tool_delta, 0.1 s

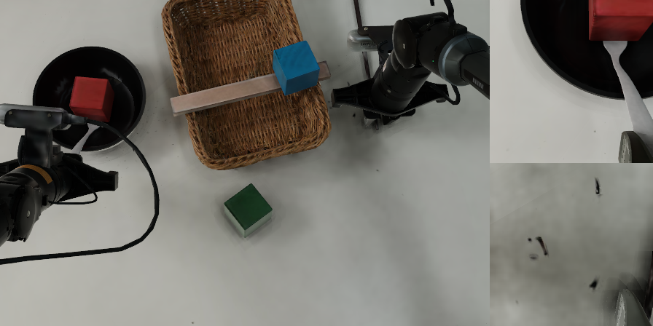R 202 900 397, -7 100 -2, 99 7 8, 21. L -237 821 291, 6 85 52, 100 -1 -9, 16. Camera 913, 0 94 34, 100 0 0

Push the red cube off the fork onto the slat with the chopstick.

R502500504500501499499 L499500500500500500484
